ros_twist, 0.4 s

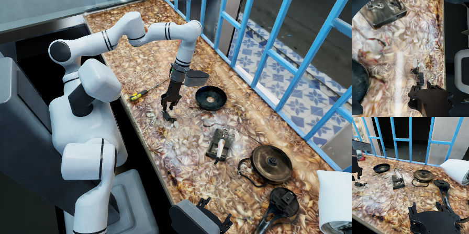R 238 -418 138, 74 30 -60, 39 -92 2, 62. L 299 37 52, -35 -10 -93, -93 -5 36, 27. Camera 72 -502 754, 27 54 -80, 90 -44 0

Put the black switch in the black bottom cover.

right_twist: {linear: {x: 0.000, y: 0.000, z: 0.000}, angular: {x: 0.00, y: 0.00, z: 0.00}}
right_gripper: {position: 0.062}
left_twist: {linear: {x: -0.007, y: -0.019, z: -0.028}, angular: {x: 0.00, y: 0.00, z: 0.00}}
left_gripper: {position: 0.027}
